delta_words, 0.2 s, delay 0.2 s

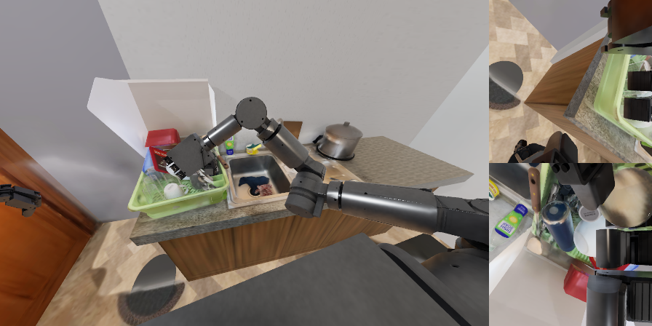R -187 307 432, -6 55 83, 99 -5 10, 0, tips -61 -85 118, -60 -95 120, -31 -91 90, -6 -90 64. L -638 347 199, 25 96 11, 25 -18 95, 68, tips -58 74 135, -70 147 128, -49 176 130, -11 105 32. Base. Head -18 36. Camera 600, 0 58 81, 100 0 0

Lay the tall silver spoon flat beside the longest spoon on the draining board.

R right 10 down 1 away 13 tipnear 2 cw 2 tipleft 1t500500500i500500500m500500500 L tipaway 0 open 1t500501500i500499500m500500500r500500500 B500500500
